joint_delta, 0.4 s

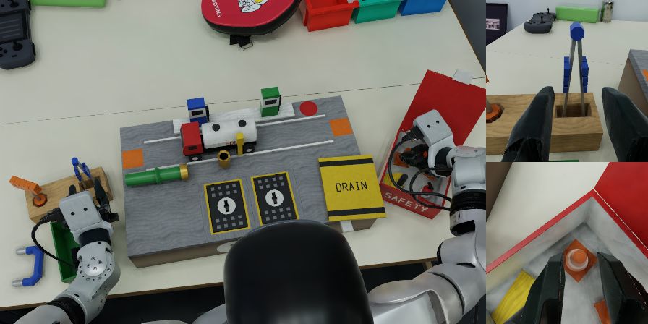R joints -28 -56 9 38 21 34 50, 342 -338 40, 60 22 -77, 34 -94 -1, 26. L joints -17 76 -68 -5 -70 -41 38, 330 287 97, 97 20 -14, 20 -98 1, 36. Camera -55 55 849, 46 -7 -88, -14 -99 0

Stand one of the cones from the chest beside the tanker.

R500503504495500498498479 L500500500500500500500501
